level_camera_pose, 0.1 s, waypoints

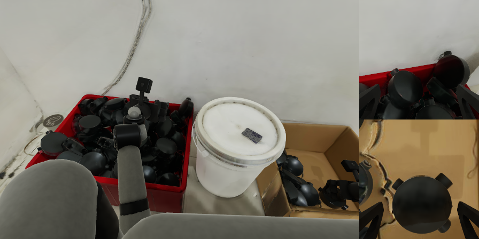R 636 696 296, 6 93 35, 99 -1 -15, 89. L -83 423 517, 36 31 88, 93 -1 -37, 90. Base. Camera 772, 1 70 71, 100 -1 0
R659674324506593535599499485089 L479606379536531588593499463090 B500500500

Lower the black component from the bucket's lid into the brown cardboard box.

R660656324507594535599498485090 L479606379536532588593499462090
